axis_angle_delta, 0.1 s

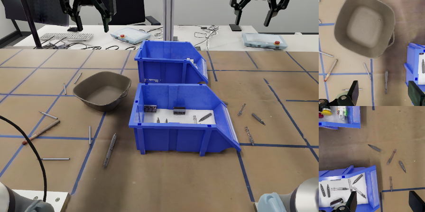R 487 -249 333, -6 3 -100, -9 -100 -2, 76. L 447 198 330, -5 4 -100, -2 -100 -3, 72. Camera -68 -18 508, 74 5 -67, 5 -100 -2

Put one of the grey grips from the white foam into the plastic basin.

right gripper: 3.6
left gripper: 3.4
